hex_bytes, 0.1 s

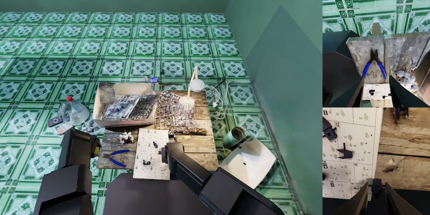R 54 745 142, 1 100 0, 100 -1 6, 26. L -307 709 167, 24 97 -2, 9 -1 100, 40. Base. Camera 798, 0 86 50, 100 0 0

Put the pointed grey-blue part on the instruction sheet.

81C7D880F7EE7FB7B8FFF800800800800800800940800800800
